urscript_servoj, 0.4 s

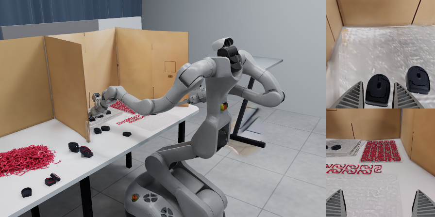R joints -148 1 0 -164 1 -36 1, 125 -225 133, 90 1 -43, 0 -100 -3, 119. L joints 48 11 10 -70 -6 54 -14, 554 196 58, 74 -19 -64, -24 -97 0, 50. Base. Camera -960 1444 818, 56 -76 -34, -81 -59 0
servoj([-2.5745, 0.0092, 0.0065, -2.8572, 0.0241, -0.6284, 0.0096]) # right
rq_move(3) # right
servoj([0.8304, 0.1905, 0.1698, -1.2234, -0.1017, 0.9486, -0.2504]) # left
rq_move(149) # left
set_base([0.000, 0.000, 0.0000])

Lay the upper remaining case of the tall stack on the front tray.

servoj([1.0221, 0.2711, 0.0965, -1.6066, -0.1301, 1.1001, -0.2799]) # left
rq_move(144) # left
set_base([0.000, 0.000, -0.0006])
